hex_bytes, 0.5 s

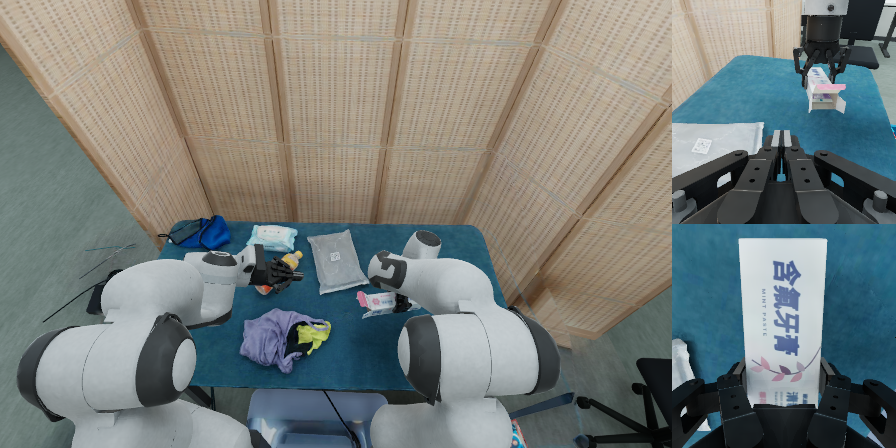R 206 1013 543, -15 99 -4, 22 -1 -98, 55. L -109 899 566, 88 44 19, 22 0 -98, 2. Camera 1146, 1 75 66, 100 -1 0

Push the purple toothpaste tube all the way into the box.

C6CAB495B8099A5810D2C800800800800800800FFE
